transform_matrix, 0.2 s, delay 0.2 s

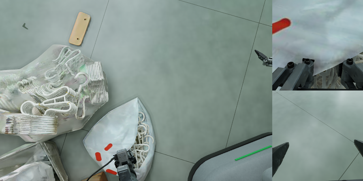R 428 -217 244, 82 11 -57, 12 -99 -1, 101. L 236 496 84, 49 -4 -87, -9 -100 0, 23. Camera 394 368 1111, 6 -3 -100, -38 -93 0
right matrix: 0.564 0.124 0.816 0.428 0.062 -0.992 0.108 -0.217 0.823 -0.010 -0.567 0.244; gripper: 0.101
left matrix: 0.869 -0.091 0.487 0.236 -0.081 -0.996 -0.041 0.496 0.489 -0.004 -0.873 0.084; gripper: 0.023

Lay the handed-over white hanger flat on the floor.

right matrix: 0.551 0.230 0.802 0.425 0.144 -0.973 0.180 -0.188 0.822 0.016 -0.569 0.239; gripper: 0.061
left matrix: 0.868 -0.095 0.487 0.237 -0.085 -0.995 -0.043 0.495 0.489 -0.004 -0.873 0.110; gripper: 0.012
